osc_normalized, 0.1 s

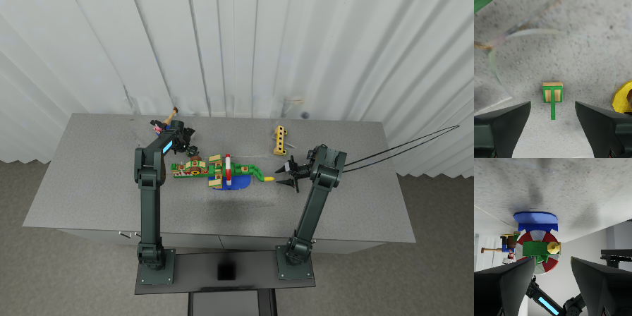R 339 -241 110, 0 91 -42, -100 0 -1, 45. L 519 195 54, 23 -12 -97, 47 88 1, 57. Camera -93 -45 1137, 46 -1 -89, -3 -100 -1

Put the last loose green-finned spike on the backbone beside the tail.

[0.000, 0.000, 0.000, -0.002, 0.003, 0.002, -0.03, 0.008, -0.003, -0.024, 0.000, 0.000, 0.000, -0.34]
